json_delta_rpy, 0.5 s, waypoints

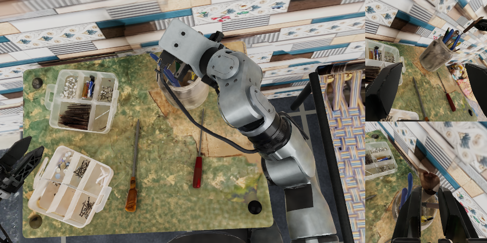R 430 42 289, 61 57 -55, 76 -62 21, 17. L 279 347 232, 76 -63 -16, -43 -67 60, 72. Camera 148 -9 848, 24 9 -97, -7 -99 -11

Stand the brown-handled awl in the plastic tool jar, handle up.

{"right": {"position": {"x": 12.1, "y": -0.7, "z": -63.6}, "rotation": {"roll": -2.2, "pitch": 4.0, "yaw": -1.0}, "grip": 0.00}, "left": {"position": {"x": 0.0, "y": -0.2, "z": 0.1}}}
